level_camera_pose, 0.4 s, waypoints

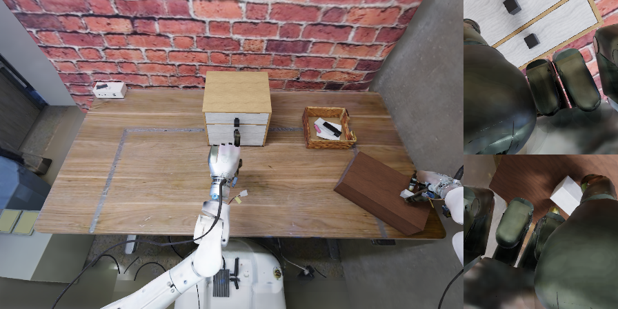R 612 730 286, -15 98 11, -62 -1 -78, 38, tips 40 -136 241, 42 -185 242, 32 -140 150, 53 -143 143, 67 -149 120. L 14 640 410, 21 68 70, -16 -68 71, 73, tips -15 126 242, -15 213 239, 4 149 142, 22 154 133, 41 162 118. Camera 833, 0 85 52, 100 0 0
R653683322485598511438499422038t500500500i500500500m500500500r500500500l500500500 L504660352521568570484432571073t500500500i500500500m500500500r500500500l500500500

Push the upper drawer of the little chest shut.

R653665322484598511438499422069t496512503i496483503 L504660352521568570484432571076
